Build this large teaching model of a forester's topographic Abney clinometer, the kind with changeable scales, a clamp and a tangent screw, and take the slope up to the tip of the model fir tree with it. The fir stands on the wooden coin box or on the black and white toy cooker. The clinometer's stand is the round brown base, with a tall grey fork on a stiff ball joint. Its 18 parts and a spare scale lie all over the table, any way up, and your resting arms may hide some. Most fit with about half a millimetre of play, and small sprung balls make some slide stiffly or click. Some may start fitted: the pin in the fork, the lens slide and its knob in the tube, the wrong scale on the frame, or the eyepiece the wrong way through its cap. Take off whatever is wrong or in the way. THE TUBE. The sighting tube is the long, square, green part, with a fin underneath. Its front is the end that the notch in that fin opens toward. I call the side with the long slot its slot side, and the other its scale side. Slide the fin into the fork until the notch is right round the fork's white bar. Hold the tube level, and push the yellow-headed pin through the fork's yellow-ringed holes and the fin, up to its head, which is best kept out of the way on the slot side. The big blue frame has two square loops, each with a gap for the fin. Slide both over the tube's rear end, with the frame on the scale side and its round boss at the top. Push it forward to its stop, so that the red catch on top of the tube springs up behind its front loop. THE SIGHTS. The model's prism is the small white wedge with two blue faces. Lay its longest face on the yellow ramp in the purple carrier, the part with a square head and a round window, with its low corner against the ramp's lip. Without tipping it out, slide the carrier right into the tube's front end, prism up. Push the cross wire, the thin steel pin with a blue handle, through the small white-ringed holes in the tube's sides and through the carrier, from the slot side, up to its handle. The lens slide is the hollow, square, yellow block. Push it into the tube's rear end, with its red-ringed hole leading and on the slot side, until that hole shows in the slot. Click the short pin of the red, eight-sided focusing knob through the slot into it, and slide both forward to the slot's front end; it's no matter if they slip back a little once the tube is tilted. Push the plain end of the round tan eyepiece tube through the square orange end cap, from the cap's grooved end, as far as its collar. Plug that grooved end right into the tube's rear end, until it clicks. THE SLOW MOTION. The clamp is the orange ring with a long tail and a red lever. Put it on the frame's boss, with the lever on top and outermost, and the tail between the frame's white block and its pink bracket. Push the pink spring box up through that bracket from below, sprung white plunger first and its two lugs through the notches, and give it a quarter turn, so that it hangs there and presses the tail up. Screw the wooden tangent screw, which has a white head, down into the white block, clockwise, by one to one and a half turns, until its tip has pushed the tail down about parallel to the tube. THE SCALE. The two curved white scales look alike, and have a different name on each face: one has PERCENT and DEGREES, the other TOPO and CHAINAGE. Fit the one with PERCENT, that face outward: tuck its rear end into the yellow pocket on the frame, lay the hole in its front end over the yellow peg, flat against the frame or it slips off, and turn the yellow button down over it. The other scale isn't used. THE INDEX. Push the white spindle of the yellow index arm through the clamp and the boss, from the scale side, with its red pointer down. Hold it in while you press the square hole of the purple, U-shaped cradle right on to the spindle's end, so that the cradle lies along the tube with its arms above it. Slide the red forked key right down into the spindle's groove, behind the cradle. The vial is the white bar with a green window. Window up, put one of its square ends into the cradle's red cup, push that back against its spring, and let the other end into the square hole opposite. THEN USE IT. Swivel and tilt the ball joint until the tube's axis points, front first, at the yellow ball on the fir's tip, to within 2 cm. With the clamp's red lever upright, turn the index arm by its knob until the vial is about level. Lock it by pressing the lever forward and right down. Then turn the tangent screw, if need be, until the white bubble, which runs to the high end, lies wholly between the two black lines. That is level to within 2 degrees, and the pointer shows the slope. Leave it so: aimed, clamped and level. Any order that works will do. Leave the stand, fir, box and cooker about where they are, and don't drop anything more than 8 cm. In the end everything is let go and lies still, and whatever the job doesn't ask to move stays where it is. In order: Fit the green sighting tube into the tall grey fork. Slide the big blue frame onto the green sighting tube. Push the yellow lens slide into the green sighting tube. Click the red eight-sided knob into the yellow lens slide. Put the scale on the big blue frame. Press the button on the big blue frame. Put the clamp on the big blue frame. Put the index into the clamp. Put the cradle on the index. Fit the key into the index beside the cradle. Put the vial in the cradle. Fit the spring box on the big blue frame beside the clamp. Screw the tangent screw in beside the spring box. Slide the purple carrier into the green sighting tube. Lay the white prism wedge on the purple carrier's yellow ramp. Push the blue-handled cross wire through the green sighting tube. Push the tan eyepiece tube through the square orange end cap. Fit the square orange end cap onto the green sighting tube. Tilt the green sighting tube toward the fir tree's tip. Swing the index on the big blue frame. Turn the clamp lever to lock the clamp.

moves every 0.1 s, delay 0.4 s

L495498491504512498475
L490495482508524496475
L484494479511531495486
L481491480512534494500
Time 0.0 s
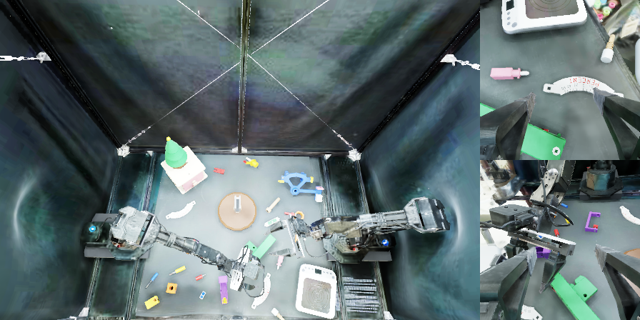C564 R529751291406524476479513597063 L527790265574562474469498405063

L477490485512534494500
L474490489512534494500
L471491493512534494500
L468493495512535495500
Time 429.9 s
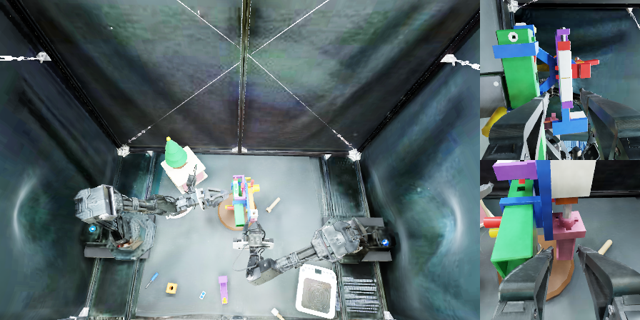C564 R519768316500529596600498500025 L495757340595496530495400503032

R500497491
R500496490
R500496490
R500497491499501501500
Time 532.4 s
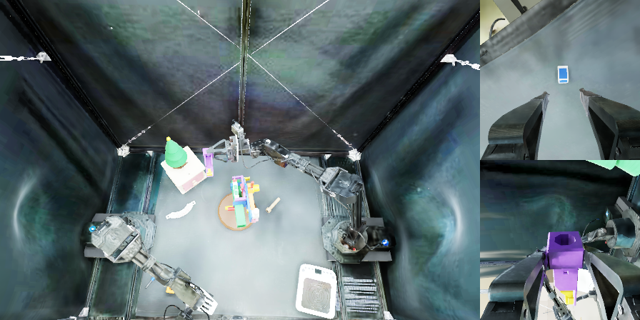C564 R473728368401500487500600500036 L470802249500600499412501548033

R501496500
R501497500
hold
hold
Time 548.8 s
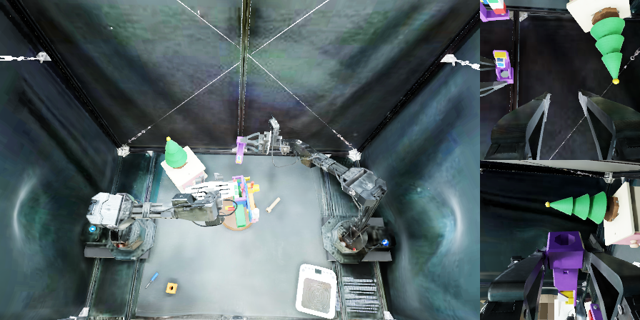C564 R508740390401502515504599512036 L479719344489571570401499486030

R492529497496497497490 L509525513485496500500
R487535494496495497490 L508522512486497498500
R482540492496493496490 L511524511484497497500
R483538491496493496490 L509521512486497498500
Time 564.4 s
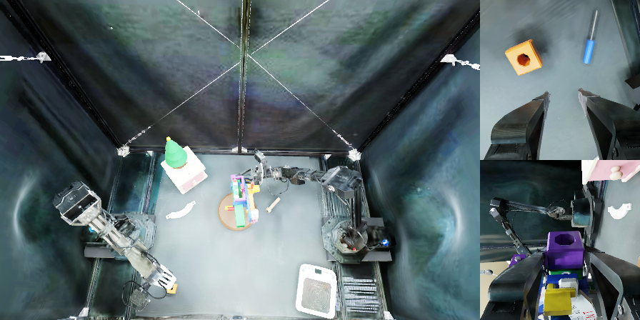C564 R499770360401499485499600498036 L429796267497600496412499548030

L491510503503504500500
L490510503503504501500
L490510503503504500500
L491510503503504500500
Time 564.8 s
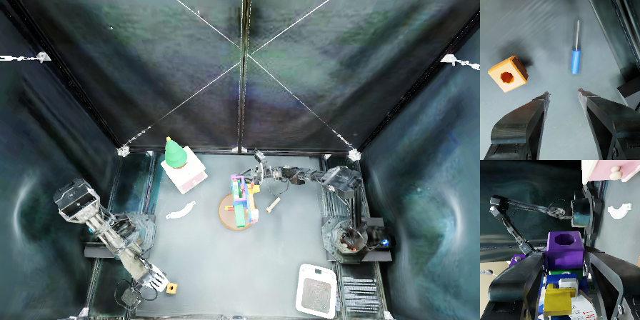C564 R499770360401499485499600498036 L424798267499600497415500553030

L491510503503504500500
L493509504504503501500
L495508503503501501500
L497507504503500501500
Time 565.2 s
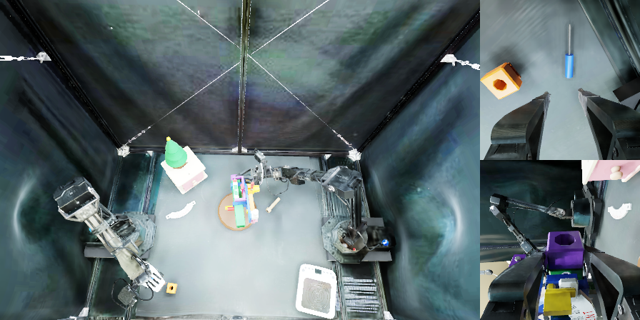C564 R499770360401499485499600498036 L421799267500600497418501557030

L498507504503500501500
L498507503503501501500
L498507503503501501500
L498505502503501501500
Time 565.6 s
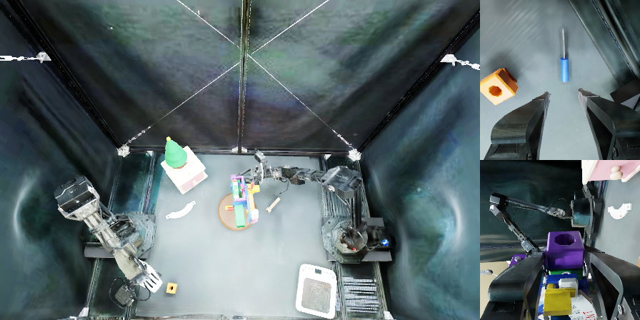C564 R499770360401499485499600498036 L420800267500600497419502558030

L499503502
L499502501
hold
hold
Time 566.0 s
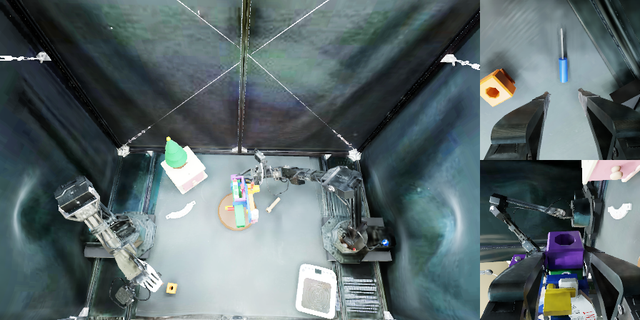C564 R499770360401499485499600498036 L420801268500600499419500559030

hold
hold
L500509499500499501500
L501516499
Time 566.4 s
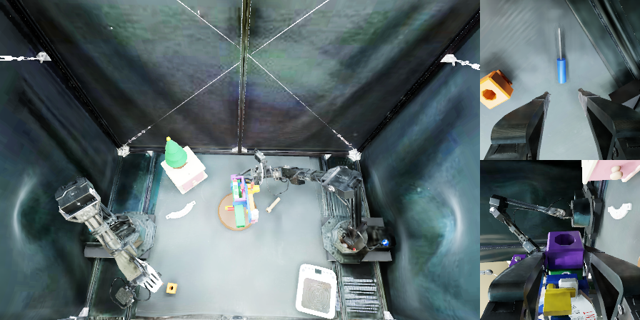C564 R499770360401499485499600498036 L420801268500600500419499559030

L501518499499499501500
L500515500
L500513501
L501511501
L501510502
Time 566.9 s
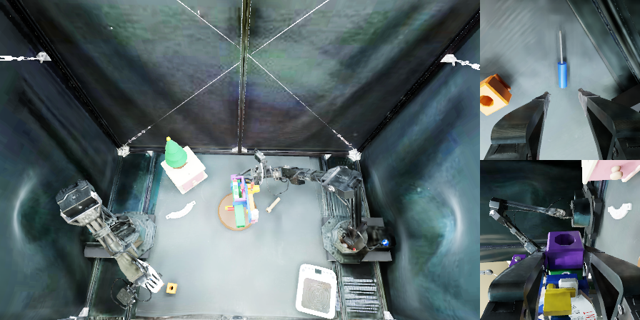C564 R499770360401499485499600498036 L419806267499600500419499559030

L501508502
L501507501
L501507501
L501506502
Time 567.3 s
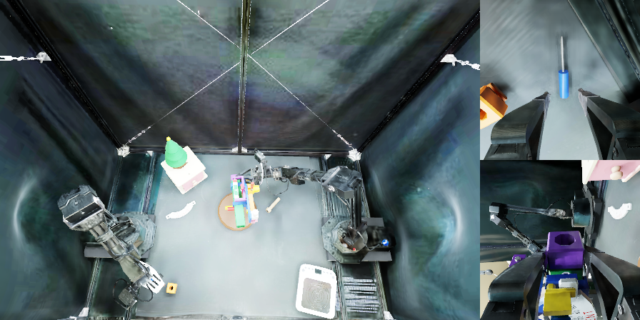C564 R499770360401499485499600498036 L419810267498600500419499559030

L501504502
L501502502
hold
L500501502
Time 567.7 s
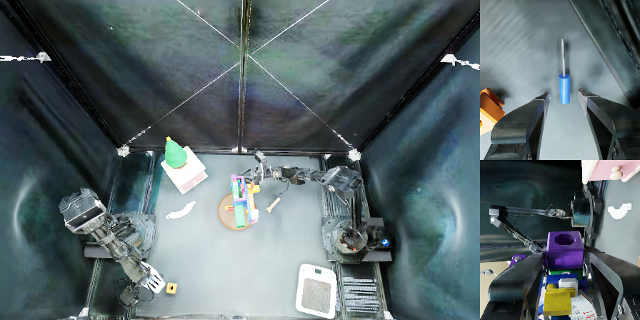C564 R499770360401499485499600498036 L419812267498600500419499559030

L500501503500499500492
L500501502500499500492
L500501502500499500495
L499500502
L499500502
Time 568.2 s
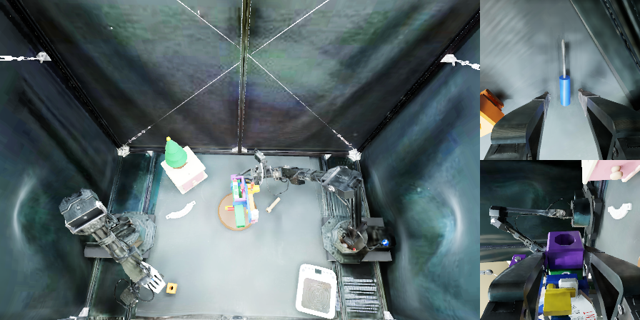C564 R499770360401499485499600498036 L420812267499600499419499559027

L499500502
L500500502501500500487
L500500501500500500487
L500501501500500500493
hold
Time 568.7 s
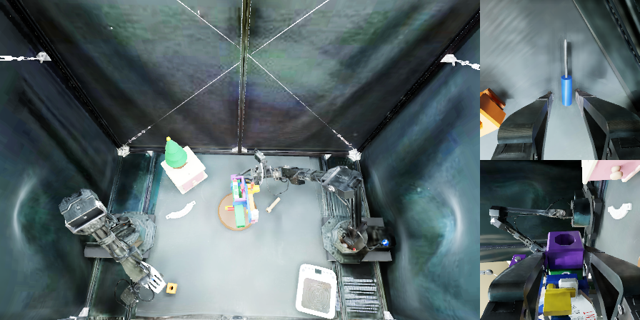C564 R499770360401499485499600498036 L420812267499600499419500558022

hold
hold
L500501500501500500490
L500501500500500500490
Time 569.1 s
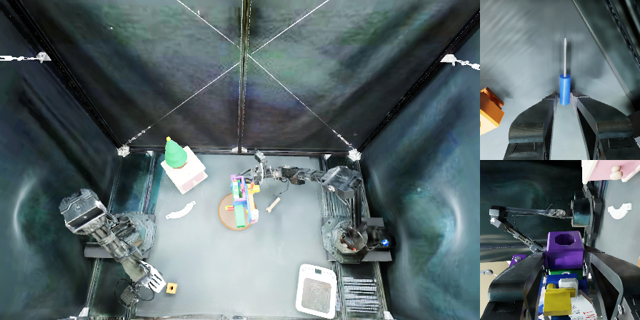C564 R499770360401499485499600498036 L420812267499600499419500558010

L499500500500500500491
L500500500500500500491
L500500500500501500491
hold
hold
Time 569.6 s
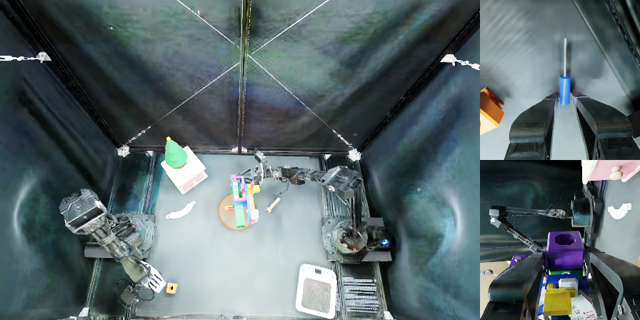C564 R499770360401499485499600498036 L420812267499600499419500558010

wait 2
L500492499
L500483499
L508474500500493501491
L519466497499486501491
L535464499499475504491
L545464502499467506491
L552463508499463507491
L553463513498462508491
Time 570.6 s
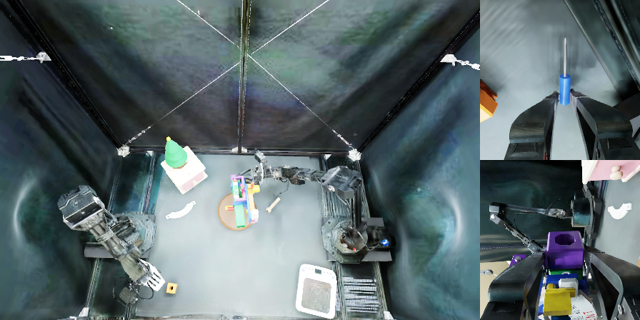C564 R499770360401499485499600498036 L420807270495600503415495553010

L552462519497463508491
L550460524496463508491
L547459530496465508491
L545459534495466507491
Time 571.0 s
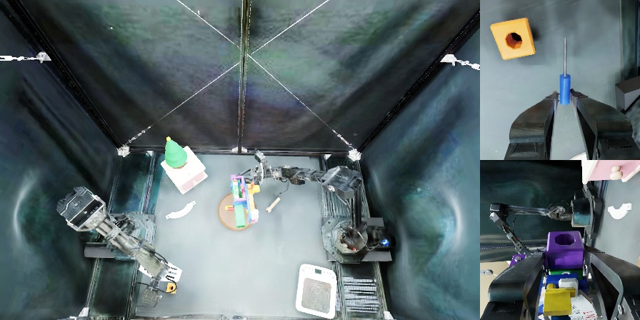C564 R499770360401499485499600498036 L434796274484599500402484513010

L541458538494468506491
L537458542494470506491
L532458546494471505491
L527458548494472504491
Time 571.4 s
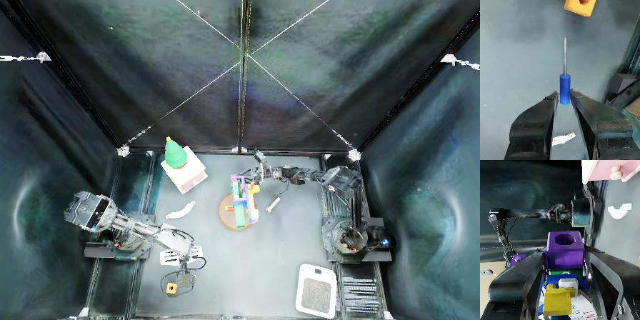C564 R499770360401499485499600498036 L449785285473596488409471471010

L522457551494474503491
L517457552493475503491
L511458553493476502491
L506458555494476501491
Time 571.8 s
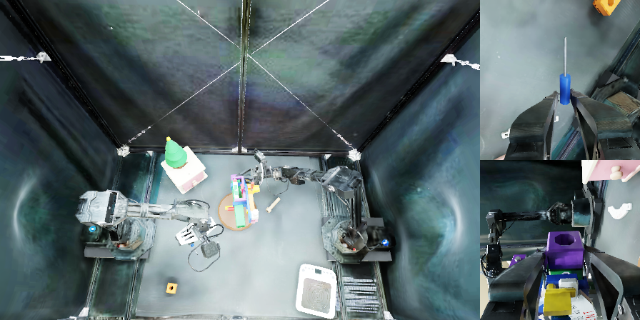C564 R499770360401499485499600498036 L459773301471591471429459443010

L501458555494477501491
L497459556494478501491
L508480550493476501491
L522500546492473500491
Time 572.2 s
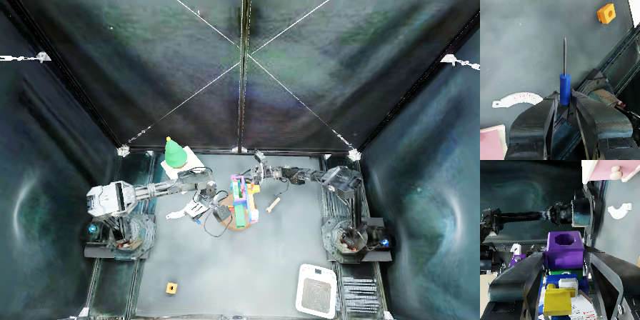C564 R499770360401499485499600498036 L462762320475586455453449428010

L532517537491473500491
L536525532491474500491
L534523527493478499491
L530519525494480498491
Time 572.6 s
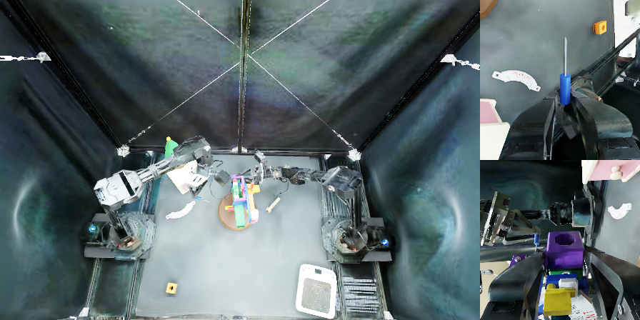C564 R499770360401499485499600498036 L463757339486579440481439423010

L527510520497486497491
L526502516498490497491
L519494509501495496491
L512489504502498495491
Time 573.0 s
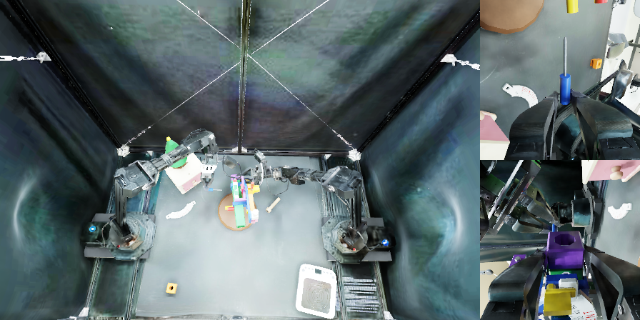C564 R499770360401499485499600498036 L473770348501571429507429429010

L508486503503500495491
L506485503503500496491
L506485502503500496491
L505486502503500496491
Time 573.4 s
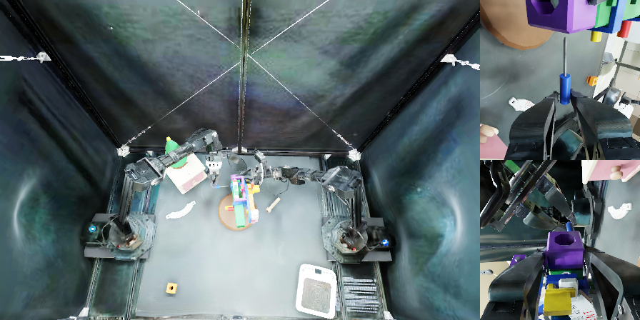C564 R499770360401499485499600498036 L478774351507568427514427433010

L504488501502500496491
L503489500502500497491
L502491500502500498491
L500494500
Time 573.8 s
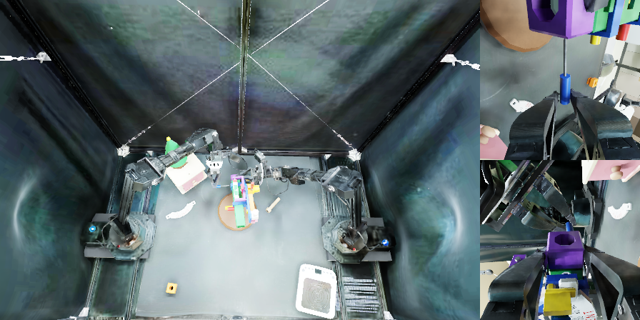C564 R499770360401499485499600498036 L479774352508569428513427432010

L500497500
hold
hold
hold
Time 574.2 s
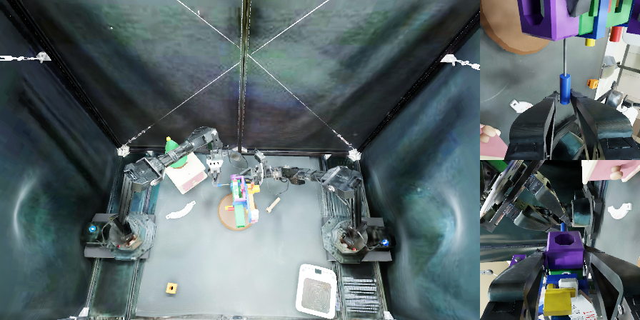C564 R499770360401499485499600498036 L479771352509570429512428431010

hold
L501501500500501500491
L503501500
L504500500
L505501500
L505502499
L505504499
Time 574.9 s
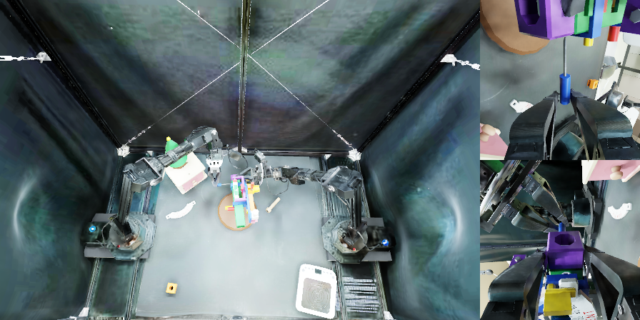C564 R499770360401499485499600498036 L480771352510570429511429431010

L506506499
L507507498
L509508499
L512508498
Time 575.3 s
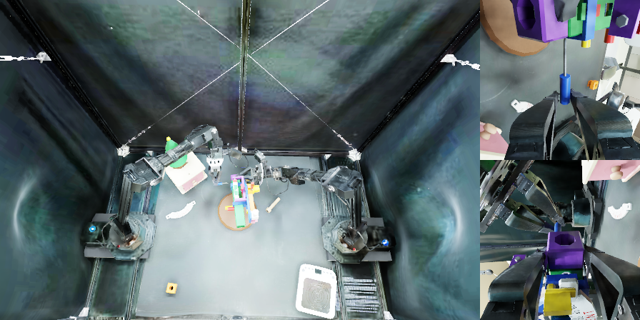C564 R499770360401499485499600498036 L480769353510571430511429430010

L512508498
L511508498
L511508497
L511509497
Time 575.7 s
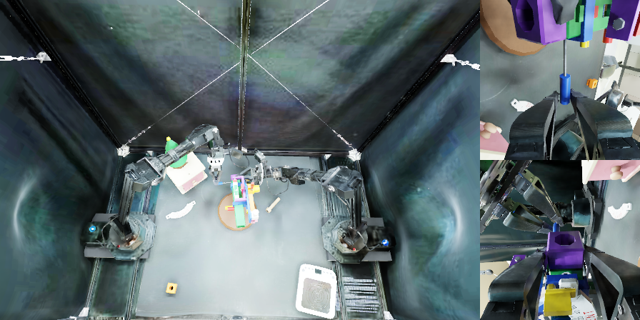C564 R499770360401499485499600498036 L481769353509570429511429431010

L511508497
L511508497
L511508497
L511508497
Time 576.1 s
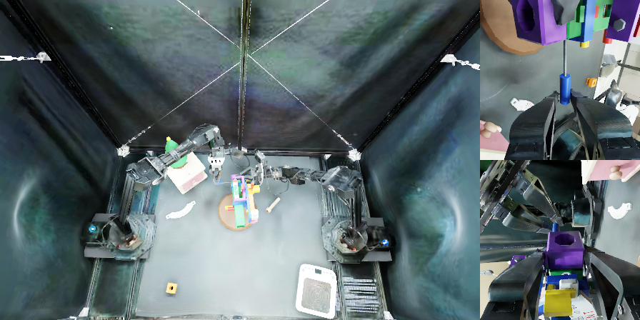C564 R499770360401499485499600497036 L481769354508570429512429431010

L511508497
L511508497
L511508497
L510509498
L511508497
L511508497
L507508497
L504507497500500500491
L501506498
L499505497500500501491
L498504497
L498506496
L497507495500501502491
L497507496
L498507496
L500506496
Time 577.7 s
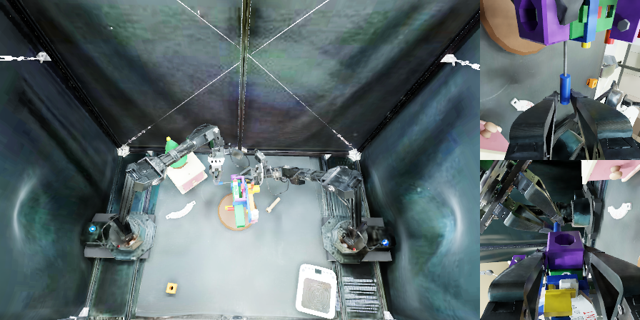C564 R499770360401499485499600497036 L481769353509570429512429431010

L500504496
L499504496
L499504496
L499504497
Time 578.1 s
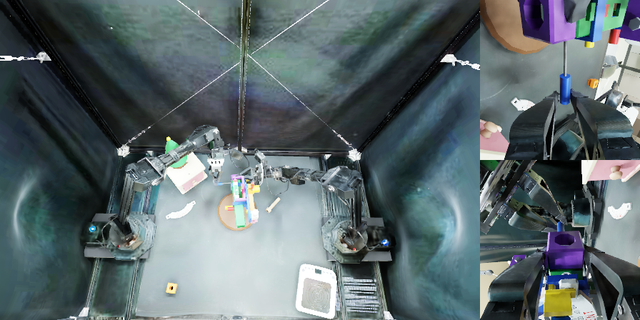C564 R499770360401499485499600497036 L480770353508571430513429430010

L500504496
L499503497
L499503498
hold
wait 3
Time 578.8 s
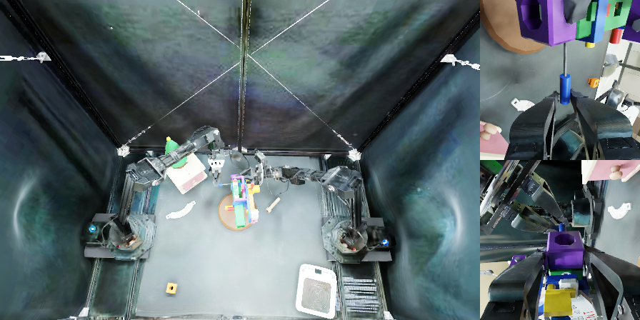C564 R499770360401499485499600497036 L480771352507571429513429430010

L501500500
L502499500501500499491
L503499500
L503499501
L503498501
L503498501
L504498502
L504498502
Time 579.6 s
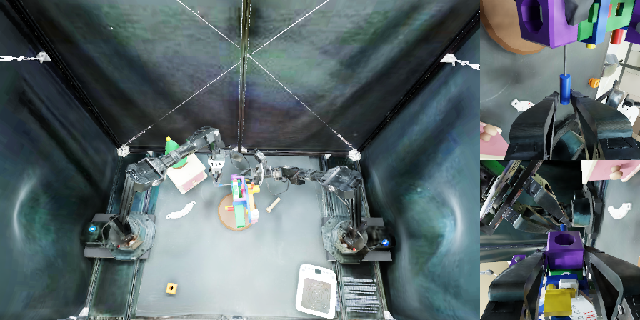C564 R499770360401499485499600498036 L480772352507571430513429430010

L504498503
L505499502
L506500502
L507501502
L506501502
L506501502
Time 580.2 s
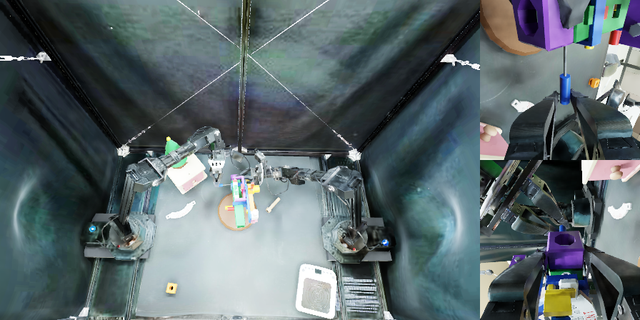C564 R499770360401499485499600498036 L481771352507571430512430430010

L506502502
L506502501
L506502502
L505502501
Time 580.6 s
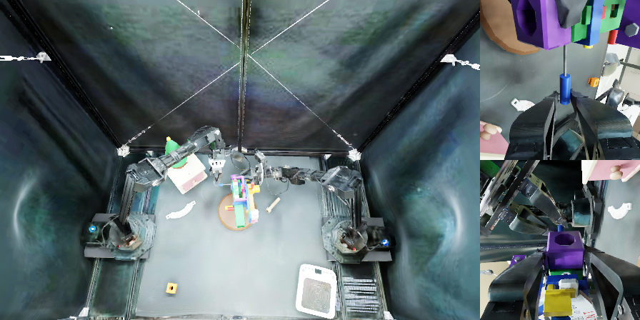C564 R499770360401499485499600498036 L481770352506571430512430430010

L502500500
hold
hold
hold
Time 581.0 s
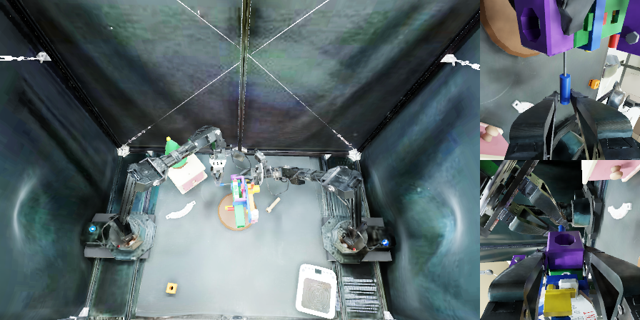C564 R499770360401499485499600498036 L482771353507571430512430430010

L503500501
L506500501
L508500501
L508500501
L507500501
L507501500
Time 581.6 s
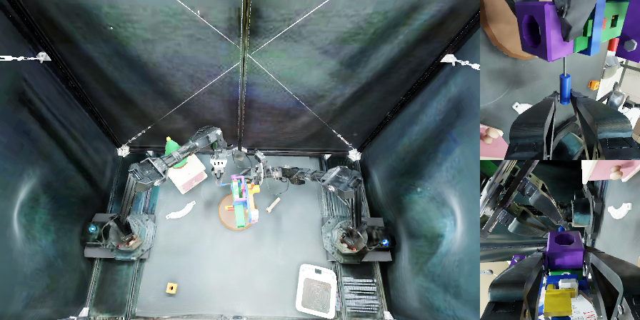C564 R499770360401499485499600498036 L484771353507571430512430430010

L506501500
L505500500
L505500500
L504500500
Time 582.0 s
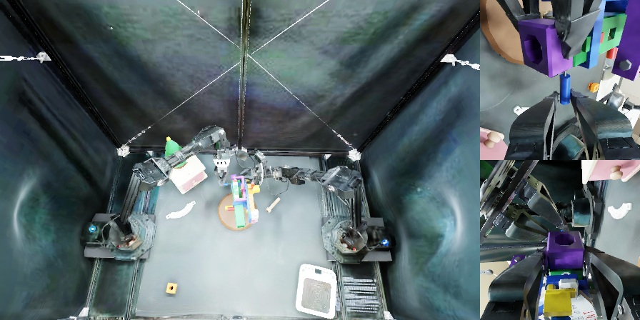C564 R499770360401499485499600498036 L487771353507571430512430430010

L504500500
L504500500
L503500500
L503500500
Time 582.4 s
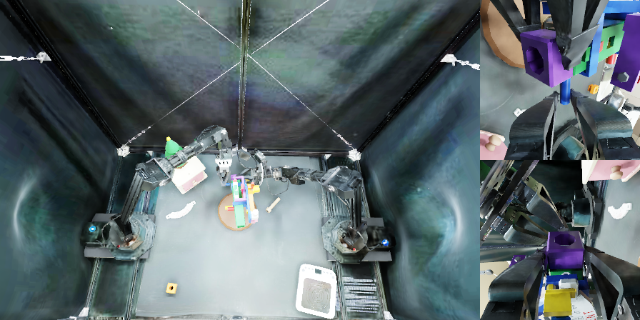C564 R499770360401499485499600498036 L488771353507571430512430430010

L504500501
L504500500
L502500500
hold
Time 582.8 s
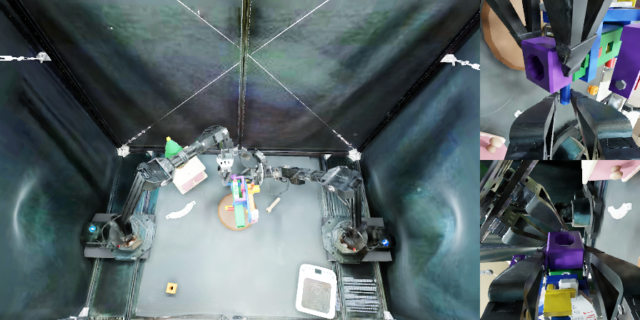C564 R499770360401499485499600498036 L490771354507571430512430430010

hold
hold
hold
hold
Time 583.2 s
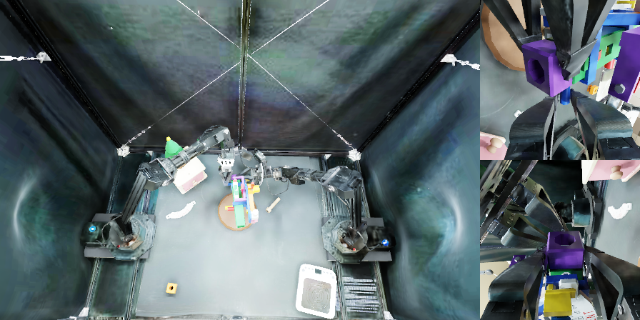C564 R499770360401499485499600498036 L490771354507571430512430430010

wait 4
L502500499
hold
hold
L503499500
L504500501
L504499501
L504500500
L504499500
L504499500
L504499501
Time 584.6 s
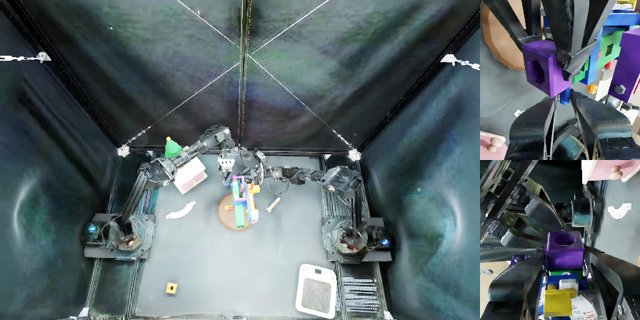C564 R499770360401499485499600498036 L490771354505571430513429430010

L504499500
L504499500
L504499501
L503500501
L504499501
L504499500
L504499500
L504500500
L504499500
L504499501
R499500499500500500518 L504499500501499499518
R499501499500500500518 L504500500501499499518
R499501499500499500515 L502500500500500499514
R504500511 L498499500
R507500517500504500500 L498499499
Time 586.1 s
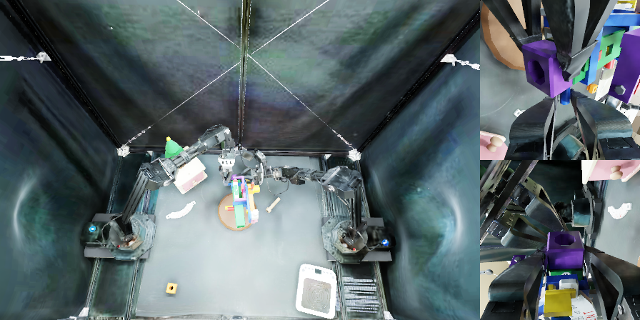C564 R499770360401499485499600498037 L491771354506571430513430430013

R505500515500504500500
R503500509 L498500499
R509502504 L498495505
R515502504 L497491510
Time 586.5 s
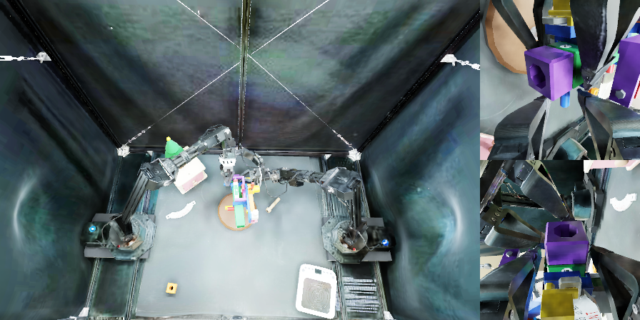C564 R498770357402499482499600498052 L492771354507572430513430430027

R518502502 L497488513
R514501501 L496491512
R512502498 L495493513500498501500
R510502497 L495493514
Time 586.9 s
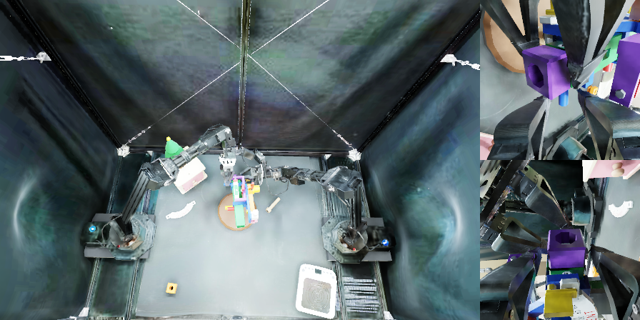C564 R500770360401499484499600498052 L492769354506571430512430430027

R511502497 L494493515
R511502498 L494494515
R511502498 L493495515
R511502498 L493495515
